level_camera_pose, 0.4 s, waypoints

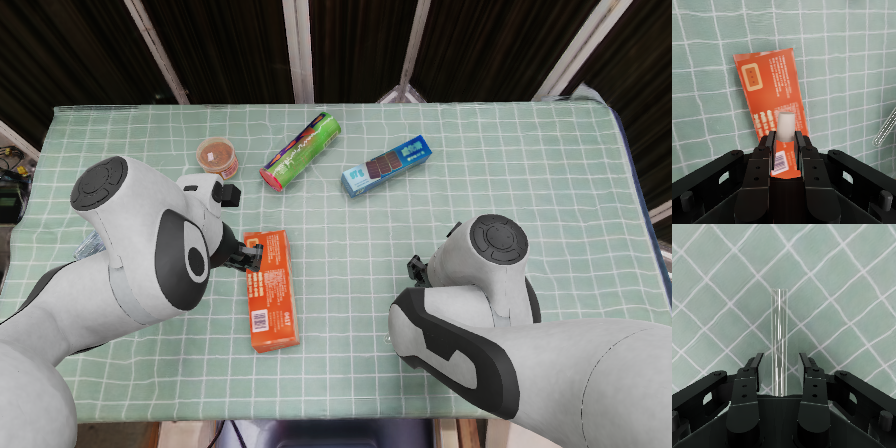R 198 783 162, -1 100 1, 76 2 -65, 34. L -142 693 191, 28 96 0, 96 -28 -9, 18. Camera 844, 2 93 36, 100 -2 0
R549696291499600501576502435034 L465673298528596500596472491018

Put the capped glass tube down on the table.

R549705292499600500576501435034 L465673298528596500596472491000
